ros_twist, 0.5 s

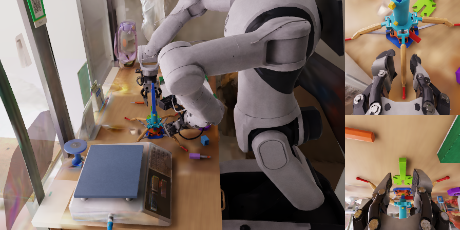R 430 -180 35, -4 22 -97, -98 -20 -1, 39. L 325 50 70, 59 -46 -67, -62 -78 -1, 28. Camera 245 1013 825, 6 -81 -58, -100 -7 0

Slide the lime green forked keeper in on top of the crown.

right_twist: {linear: {x: 0.000, y: 0.000, z: 0.000}, angular: {x: 0.00, y: 0.00, z: 0.00}}
right_gripper: {position: 0.040}
left_twist: {linear: {x: 0.015, y: -0.013, z: -0.018}, angular: {x: 0.00, y: 0.00, z: 0.00}}
left_gripper: {position: 0.028}
